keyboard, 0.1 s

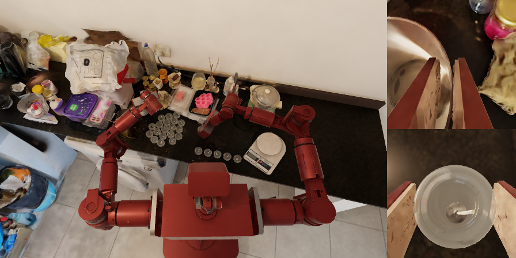R 34 1062 577, -36 91 21, 50 0 87, 41. L -294 1040 751, -22 85 48, 91 0 42, 6. Camera 1137, -1 88 48, 100 1 0

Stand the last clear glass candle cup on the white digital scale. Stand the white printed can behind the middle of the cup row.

R> d22 r3 s5 x11 L> d9 r10 s5 e2 x6
